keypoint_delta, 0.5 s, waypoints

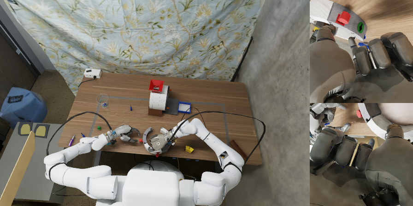R 2 1246 446, -33 87 36, 89 16 44, 40, tips -39 -148 235, -35 -198 235, -9 -152 134, 12 -153 130, 32 -157 124. L -110 1256 507, 68 70 -21, 34 -4 94, 34, tips -55 147 228, -55 193 229, -23 155 127, -2 156 126, 18 164 119. Camera 1329, 1 84 54, 100 -1 0

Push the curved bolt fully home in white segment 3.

R472505502500503491497492515t500499500i500500500m500500500 L500500500499500496502500504m500500500
